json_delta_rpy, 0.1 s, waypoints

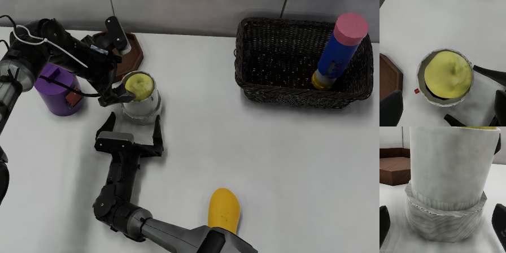R 438 136 30, 99 -7 -12, -5 -99 12, 99. L 467 153 159, 22 -46 -86, -89 -46 2, 84. Camera 16 -16 951, 41 3 -91, 7 -100 0

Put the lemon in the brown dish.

{"right": {"position": {"x": 0.9, "y": -0.6, "z": -0.5}, "rotation": {"roll": 0.1, "pitch": 0.1, "yaw": 0.0}, "grip": 1.00}, "left": {"position": {"x": 6.0, "y": -3.8, "z": 0.2}, "rotation": {"roll": 0.4, "pitch": -1.1, "yaw": 0.8}, "grip": 0.85}}
